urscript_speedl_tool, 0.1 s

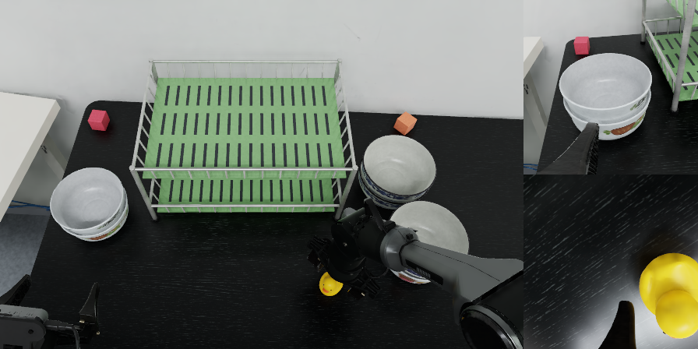R 150 798 262, -1 100 2, 75 2 -66, 64. L -299 658 197, 6 30 95, 99 9 -9, 100. Camera 859, 1 85 52, 100 -1 0

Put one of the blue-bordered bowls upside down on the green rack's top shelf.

speedl(in_tool([0.003, -0.003, -0.003, 0.00, 0.00, 0.00]), a=5) # right
rq_move(89) # right
speedl(in_tool([0.000, 0.000, 0.000, 0.00, 0.00, 0.00]), a=5) # left
rq_move(0) # left
